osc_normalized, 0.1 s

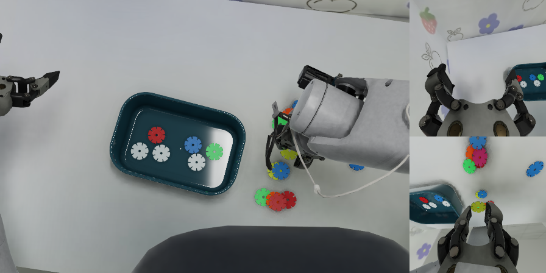R 352 -120 104, 1 7 -100, -36 -93 -7, 30. L 458 347 219, 79 -21 -57, -27 -96 -2, 121. Camera 187 30 1020, 19 1 -98, 5 -100 0

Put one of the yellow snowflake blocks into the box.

[0.007, 0.088, -0.003, 0.003, -0.001, 0.010, 0.68, 0.000, 0.000, 0.000, 0.000, 0.000, 0.000, -1.00]
